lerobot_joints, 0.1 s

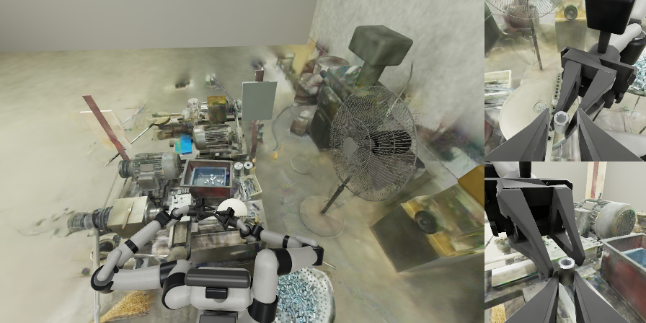R joints -39 51 -76 -118 40 -22 -5, 370 79 297, 36 93 1, 93 -36 1, 14. L joints 41 98 57 -141 78 8 -46, 368 88 322, 16 -92 -37, -99 -16 -3, 27. Camera -114 -61 1286, 66 0 -75, 2 -100 2
{"right_j1.pos": -39.4, "right_j2.pos": 51.5, "right_j3.pos": -75.7, "right_j4.pos": -118.3, "right_j5.pos": 39.6, "right_j6.pos": -21.9, "right_j7.pos": -4.7, "right_grip.pos": 16, "left_j1.pos": 40.7, "left_j2.pos": 97.6, "left_j3.pos": 57.2, "left_j4.pos": -141.4, "left_j5.pos": 78.0, "left_j6.pos": 7.7, "left_j7.pos": -46.4, "left_grip.pos": 30}

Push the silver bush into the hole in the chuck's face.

{"right_j1.pos": -39.5, "right_j2.pos": 51.5, "right_j3.pos": -75.8, "right_j4.pos": -118.5, "right_j5.pos": 39.6, "right_j6.pos": -21.9, "right_j7.pos": -4.8, "right_grip.pos": 0, "left_j1.pos": 40.3, "left_j2.pos": 98.1, "left_j3.pos": 57.2, "left_j4.pos": -141.2, "left_j5.pos": 78.4, "left_j6.pos": 7.6, "left_j7.pos": -46.3, "left_grip.pos": 29}
